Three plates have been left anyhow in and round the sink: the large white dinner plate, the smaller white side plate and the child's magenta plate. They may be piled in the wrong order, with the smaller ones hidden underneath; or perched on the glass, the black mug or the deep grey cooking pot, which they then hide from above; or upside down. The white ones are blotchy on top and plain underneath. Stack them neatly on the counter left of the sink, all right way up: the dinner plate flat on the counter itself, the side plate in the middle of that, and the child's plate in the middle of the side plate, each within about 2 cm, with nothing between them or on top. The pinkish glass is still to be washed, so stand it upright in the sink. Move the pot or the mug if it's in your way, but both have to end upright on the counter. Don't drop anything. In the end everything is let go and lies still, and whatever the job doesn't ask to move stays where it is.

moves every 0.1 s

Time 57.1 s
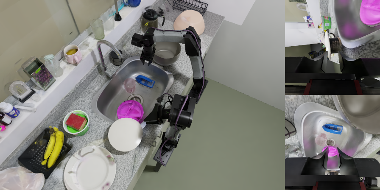C559 R507744458503597525596504474030 L504748355404525509526596505039

L495494498496507511500
L494494497496508511500
L494493497495508511500
L494492498496507510500
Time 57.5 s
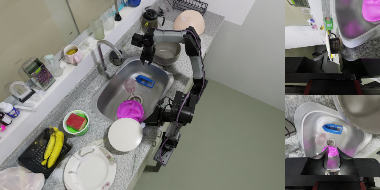C559 R507744458503597525596504474030 L504749353403520512520598499039

L495491500498505508500
L496490502500504506500
L496490502499504506500
L496490501499504506500
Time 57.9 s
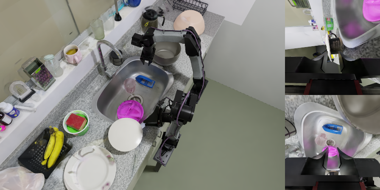C559 R507744458503597525596504474030 L504749354403519513519598499039

L496489501499504506500
L497490500498503505500
L498492500498502504500
L498494499497501503500
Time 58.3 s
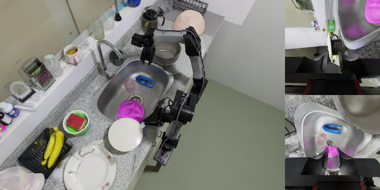C559 R507744458503597525596504474030 L503748354403515516515599499039

L499496498497501502500
L499497498
L499499498
hold
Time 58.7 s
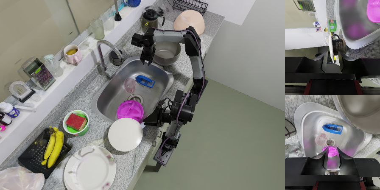C559 R507744458503597525596504474030 L503747354402514517514599497039

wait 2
L496500494500495499500
L491500488500490499500
L487500482500486499500
L485500479500483499500
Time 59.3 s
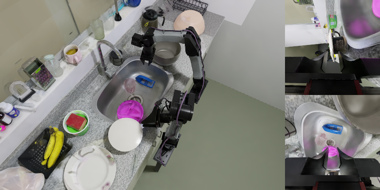C559 R507744458503597525596504474030 L499747350401514507514599498039

L491500485500488499500
L492500486501489499500
L493500487501490499500
L493501486501490499500
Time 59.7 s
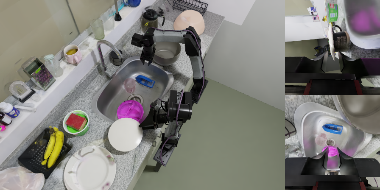C559 R507744458503597525596504474030 L496747345401514495514599499039

L494501488501491499500
L496501490502492499500
L496501490502492499500
L497501492502494499500
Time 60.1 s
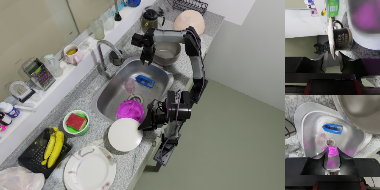C559 R507744458503597525596504474030 L494747342402514488514599499039

L497501492502494499500
L497501492502494499500
L497501492502494499500
L498501494502495500500
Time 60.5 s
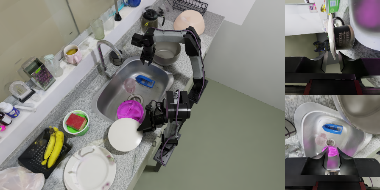C559 R507744458503597525596504474030 L493746340403514482514599500039

L499502497502497500500
L500502499502498500500
hold
hold
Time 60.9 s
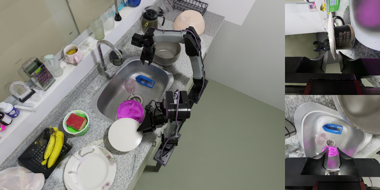C559 R507744458503597525596504474030 L493746340403514482514599500039

hold
L500501499502498499470
L500501499501499499470
L500501500501499499481
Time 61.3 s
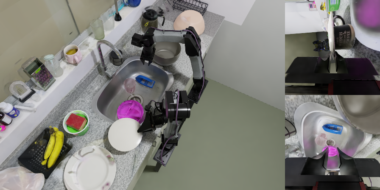C559 R507744458503597525596504474030 L493746339403514481514599501014

hold
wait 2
L501501500501499499506
hold
L501496500501499499490
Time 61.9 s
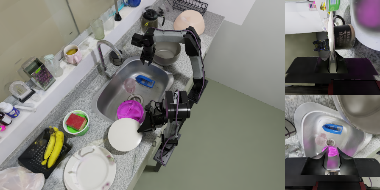C559 R507744458503597525596504474030 L493746339403514481514599501014

L501489500
L500482500
L499478499
L498475499499500499490
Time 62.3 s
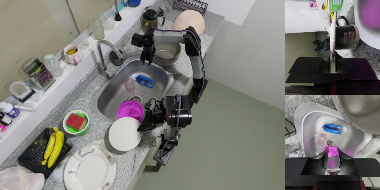C559 R507744458503597525596504474030 L493741340403515481514599504010

L497473499498500500491
L496472499497501500492
L496471499496501500494
L497469500497503499495
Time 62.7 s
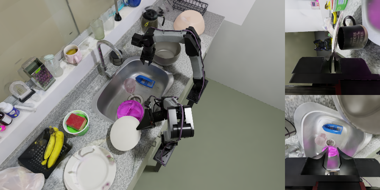C559 R507744458503597525596504474030 L492734339403516481515599507005

L498465501496505498500
L499460502495508498500
L500454503492511500496
L499461504490510503497
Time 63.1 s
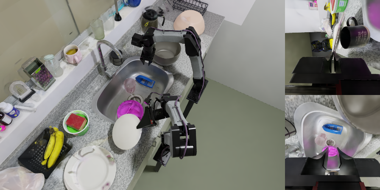C559 R507744458503597525596504474030 L493726339404525485523597512005

L498471504488508505497
L497480504489505506497
L497482505492505507497
L497482505495505508497
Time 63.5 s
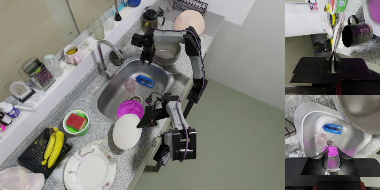C559 R507744458503597525596504474030 L493724338404526486525597505005

L497482506496504508497
L496483506497504508497
L496484505498503508497
L496487504498503508497
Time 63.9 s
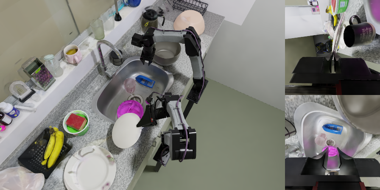C559 R507744458503597525596504474030 L493722339404523487523597502005

L497490503500502506497
L498493503500501505497
L499496502
hold
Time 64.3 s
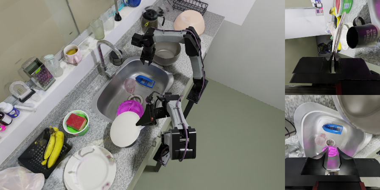C559 R507744458503597525596504474030 L492720339402518489518598500005

hold
hold
hold
hold
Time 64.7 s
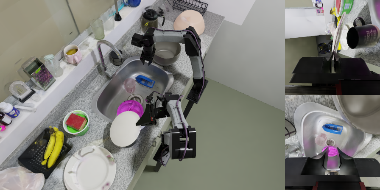C559 R507744458503597525596504474030 L492720340402518489518598501005

hold
L500497504
L500493508499501499497
L499486515498501498497
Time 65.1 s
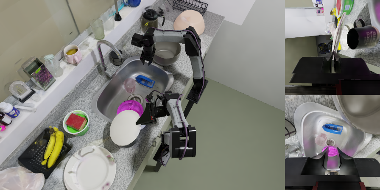C559 R507744458503597525596504474030 L492718341402518489518598502005

L499482519497501497497
L499478526496500494497
L499478530496500491497
L501481533497500486497
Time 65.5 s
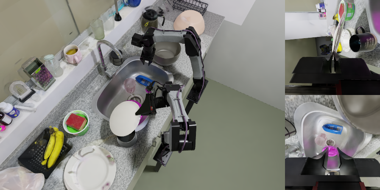C559 R507744458503597525596504474030 L491709351403520491520598504005

L502486534499500483497
L504492536500500479497
L505497537502501477497
L506504536504500474497
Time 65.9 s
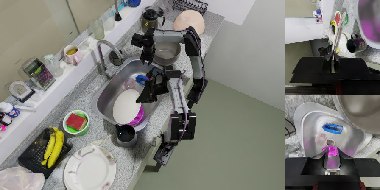C559 R507744458503597525596504474030 L493702365407535493534594508005

L506509536506500472497
L504516532507498470497
L503521528509496470497
L500525521510493470497
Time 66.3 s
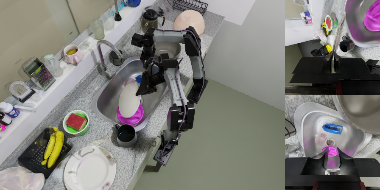C559 R507744458503597525596504474030 L493702374417555492554583517005

L499528517511492470497
L497529513511490471497
L496529510512489472497
L495529508514487473497
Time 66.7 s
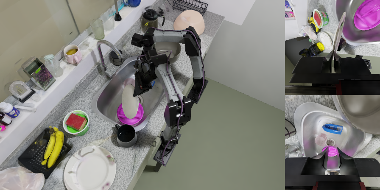C559 R507744458503597525596504474030 L489708375433573486567568531005

L494528507515486474497
L494527506517485475497
L495526506518484475497
L496524505520483476497
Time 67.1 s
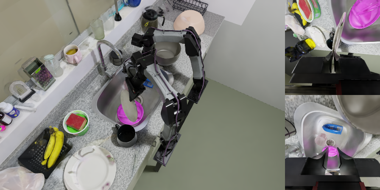C559 R507744458503597525596504474030 L484713372450585481570552549005

L496523506521483477497
L496521506522483478497
L496519507523482479497
L496517508524482480497
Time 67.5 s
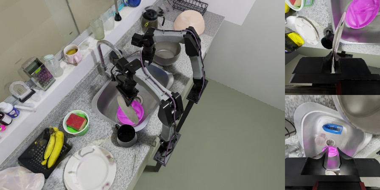C559 R507744458503597525596504474030 L479717366468593481564536568005

L497515509525482481497
L497512509526482482497
L497510510527481483497
L496507510529481485497
